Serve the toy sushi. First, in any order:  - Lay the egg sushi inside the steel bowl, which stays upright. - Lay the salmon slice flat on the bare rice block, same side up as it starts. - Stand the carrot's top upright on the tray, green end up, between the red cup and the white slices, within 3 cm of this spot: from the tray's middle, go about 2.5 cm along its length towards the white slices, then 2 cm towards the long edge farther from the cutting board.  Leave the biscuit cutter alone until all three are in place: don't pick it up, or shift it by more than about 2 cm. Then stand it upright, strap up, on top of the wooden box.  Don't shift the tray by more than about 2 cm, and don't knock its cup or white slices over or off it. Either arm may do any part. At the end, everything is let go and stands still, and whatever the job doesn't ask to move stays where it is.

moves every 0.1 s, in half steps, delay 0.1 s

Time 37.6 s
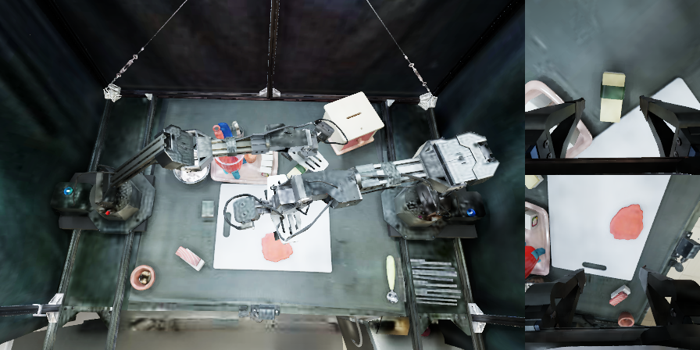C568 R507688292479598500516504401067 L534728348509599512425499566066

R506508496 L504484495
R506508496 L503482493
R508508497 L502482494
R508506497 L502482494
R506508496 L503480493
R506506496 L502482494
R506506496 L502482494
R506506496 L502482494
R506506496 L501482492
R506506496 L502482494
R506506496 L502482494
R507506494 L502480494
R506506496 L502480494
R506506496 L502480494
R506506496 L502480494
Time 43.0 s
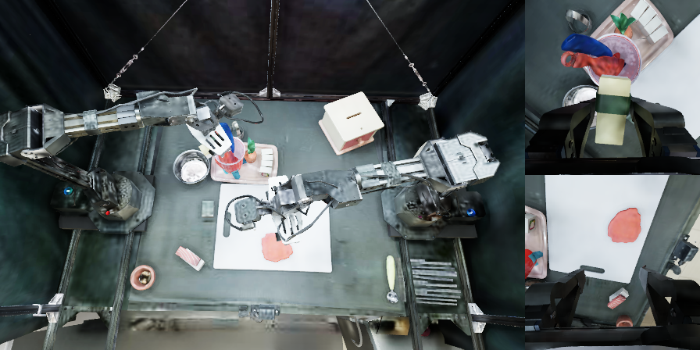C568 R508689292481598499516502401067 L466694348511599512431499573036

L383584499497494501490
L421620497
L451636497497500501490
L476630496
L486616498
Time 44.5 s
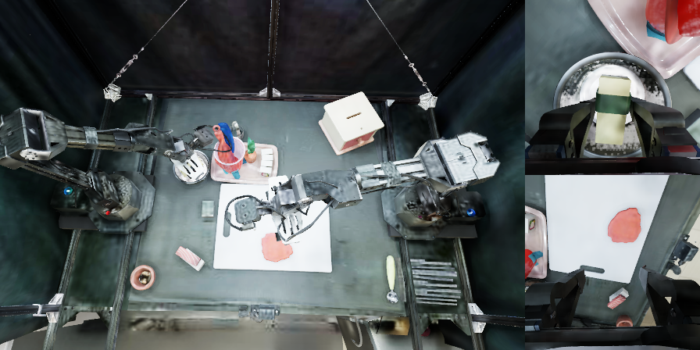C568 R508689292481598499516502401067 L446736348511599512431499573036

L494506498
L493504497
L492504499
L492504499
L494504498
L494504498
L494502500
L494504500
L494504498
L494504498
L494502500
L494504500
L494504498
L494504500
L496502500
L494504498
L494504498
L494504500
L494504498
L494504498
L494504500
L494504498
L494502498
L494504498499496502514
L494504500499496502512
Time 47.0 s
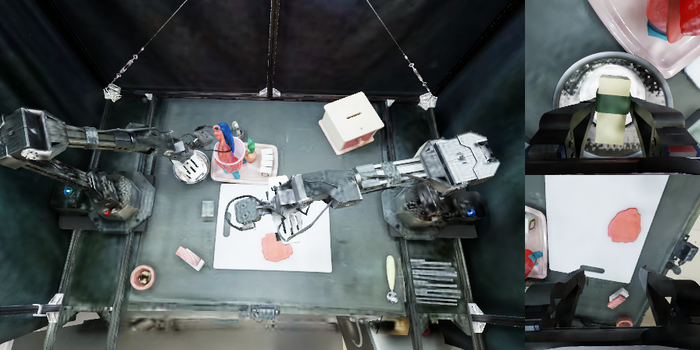C568 R508689292481598499516502401067 L446737348511599512431499572036

L494504498497496501509
L494504498
R491512522498502499500 L505474504498498499500
R482524544496506498500 L515444511501500498500
R464524587493508501500 L526406520
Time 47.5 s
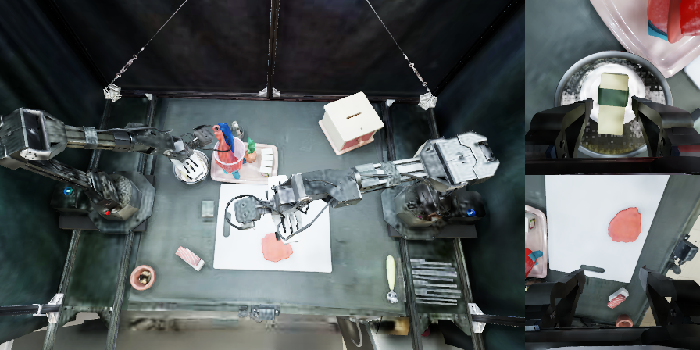C568 R508689293480598499516502401067 L446735348511599511431499572046

R454526615489508500500 L529384523
R447520638485504505500 L512388522499504497500
R444514650481500509500 L498398521499508497500
R443508652480490516500 L477416519499514497500
R443506652480486522500 L465426516499520497500
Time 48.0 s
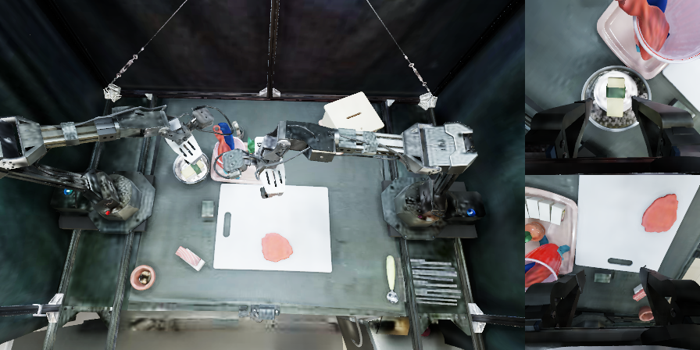C568 R498692320476597490516494401067 L447714353512599511436499576046

R444506650482480527500 L467442512499516497521
R442508649484476532500 L474452511500506496521
R442514649489474537500 L487470505499502497512
R445518648492474540500 L497482503
R447532643495474539500 L504490502
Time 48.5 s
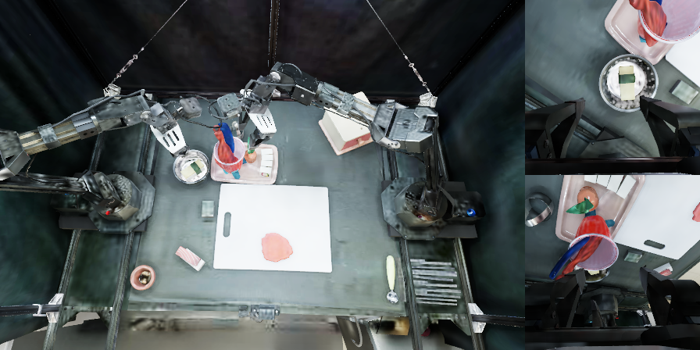C568 R486692354457587475536491407067 L441704354513599510443499582066

R449546637499474539500 L506492502
R461572609498486530500 L506492502
R469594585497498523500 L506494502
R478574547496508516500 L506494502
R485546520496512509500 L506492502
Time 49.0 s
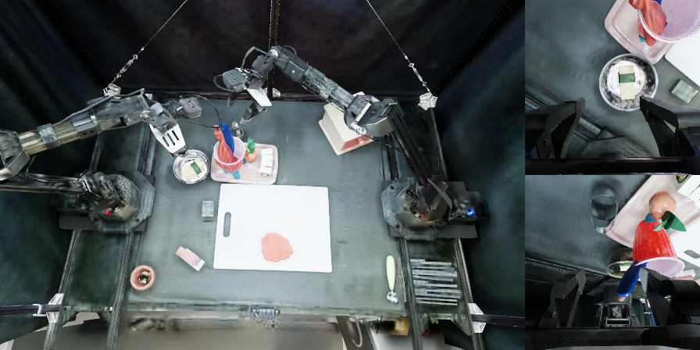C568 R479704379443576470548501412067 L441704354513599510444499583066

R492546503497508503500 L506494502
R496546498 L506494502
R498524495 L506494502
R498508495 L506494502
R499496493 L506494502
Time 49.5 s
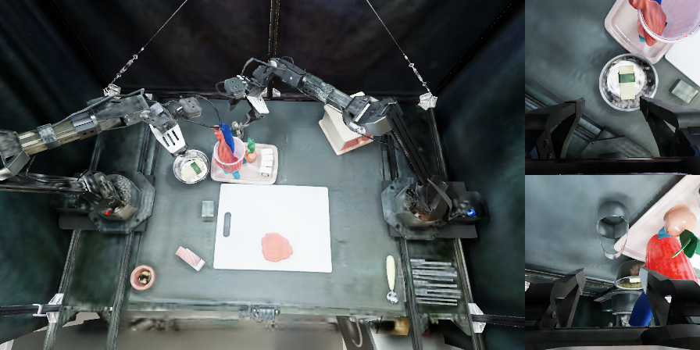C568 R477716383439575472543502410067 L441704354514599510444499583066

R498492495 L504496502
R498492495
R498490495
R498490495
R497490492
R498490495
R498490495
R497492492
R497490492
R498490495
R498490495
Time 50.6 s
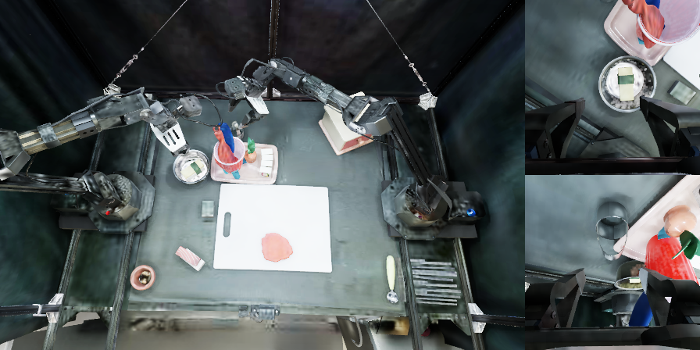C568 R477716383439574472543502410067 L442703355514598510443500582066

R498492495
R498492495
R498490495
R498490495
R498490495
R498490495
R499492497
R499492497
R498492499
R498494499
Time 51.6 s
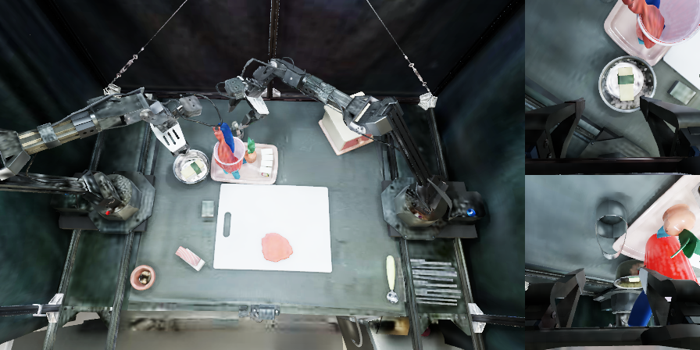C568 R477716382439574472544501410067 L442703355514598510443500582066

R498494499
R497528497498498499500
R497562492
R498588490
R498604488494500498500
R499598491495500496500
R501588492495500496500
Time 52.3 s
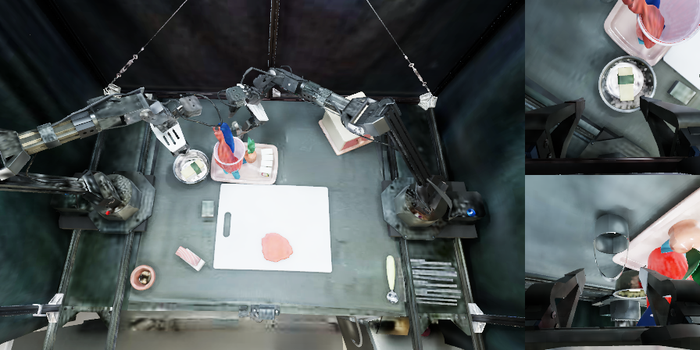C568 R476726382438573471544502410067 L442703355514598510443500582066

R501572492
R501560492
R501544492497500497467
R503534493497500497467
R502526494497500497479
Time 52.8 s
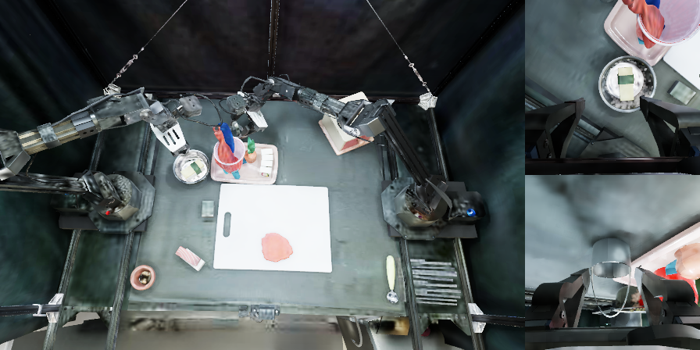C568 R476735382438573471544502410052 L442703355514598510443500582066

R503526493497498497485
R505526493497498497485
R505528493497498497485
R501482498498500499490
R497440501500500500490
